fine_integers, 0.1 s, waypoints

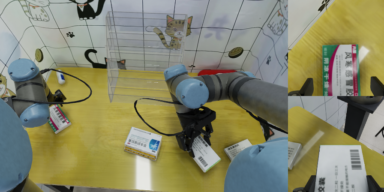R 359 -181 72, -54 -36 -76, -58 81 3, 77. L 516 430 67, 19 18 -96, 68 -73 0, 88. Camera 76 6 755, 61 3 -79, 4 -100 -1
35889,-18147,7190,7643,-23267,2390,7663,51565,42958,6735,-28104,-11068,-3751,8755

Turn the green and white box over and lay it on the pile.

36086,-16336,8457,12454,-26436,-763,7560,51633,42958,6789,-28119,-11142,-3664,8711
